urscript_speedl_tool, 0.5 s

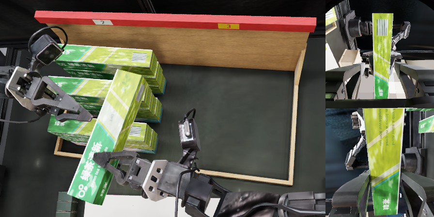R -219 570 101, -92 1 40, 0 100 -2, 35. L -270 576 190, 95 1 -32, 2 -100 1, 52. Camera 850, -20 93 30, 98 21 0

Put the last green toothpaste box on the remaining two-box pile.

speedl(in_tool([-0.002, 0.001, 0.000, 0.00, 0.00, 0.00]), a=5) # right
rq_move(141) # right
speedl(in_tool([0.001, 0.000, 0.003, 0.00, 0.00, 0.00]), a=5) # left
rq_move(2) # left
